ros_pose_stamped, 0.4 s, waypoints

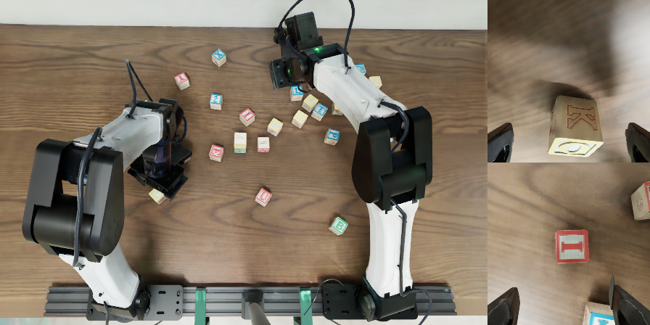R 556 -87 76, 49 15 -86, 29 -96 0, 59. L 251 227 32, -32 18 -93, -51 -86 1, 74. Camera 62 34 787, 32 -2 -95, 0 -100 2
right_pose: {position: {x: 0.5558, y: -0.0865, z: 0.0764}, orientation: {x: -0.954, y: -0.144, z: -0.262, w: 0.038}}
right_gripper: {position: 0.0586}
left_pose: {position: {x: 0.2515, y: 0.2266, z: 0.0319}, orientation: {x: -0.948, y: 0.259, z: 0.178, w: 0.045}}
left_gripper: {position: 0.0735}

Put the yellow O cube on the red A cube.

right_pose: {position: {x: 0.5587, y: -0.0853, z: 0.0680}, orientation: {x: -0.954, y: -0.151, z: -0.255, w: 0.042}}
right_gripper: {position: 0.0591}
left_pose: {position: {x: 0.2483, y: 0.2267, z: 0.0200}, orientation: {x: -0.901, y: 0.358, z: 0.231, w: 0.086}}
left_gripper: {position: 0.0648}
